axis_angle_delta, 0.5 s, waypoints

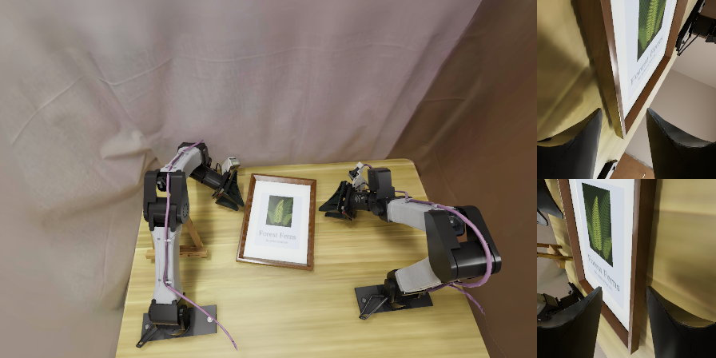R 276 -164 57, 41 72 -56, -13 -56 -82, 41. L 337 120 47, -36 -78 -51, -12 -50 86, 41. Camera -93 43 917, 51 -3 -86, -11 -99 -3

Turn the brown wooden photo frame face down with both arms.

right position: -0.2 1.4 -3.6; rotation: -0.10 1.00 0.01 2.1; gripper: 4.2
left position: -1.0 -0.8 -2.7; rotation: 0.06 0.71 0.70 0.7; gripper: 4.2
